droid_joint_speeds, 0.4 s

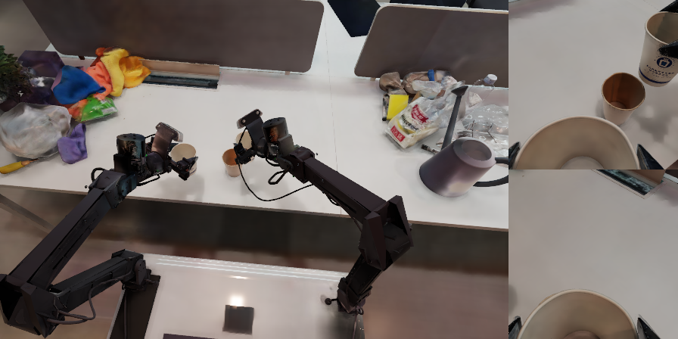R joints 39 97 75 -9 -5 -4, 394 29 202, 60 60 -53, 71 -71 1, 73. L joints -9 57 45 -19 19 13, 318 198 216, 73 -45 -51, -52 -85 1, 73. Camera -124 -31 871, 53 3 -85, 9 -100 2

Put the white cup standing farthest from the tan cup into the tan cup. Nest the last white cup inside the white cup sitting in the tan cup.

[0.16, 0.28, 0.29, -0.01, 0.15, 0.08, 0.19, 0.00, 0.00, 0.00, 0.00, 0.00, 0.00, 0.20]
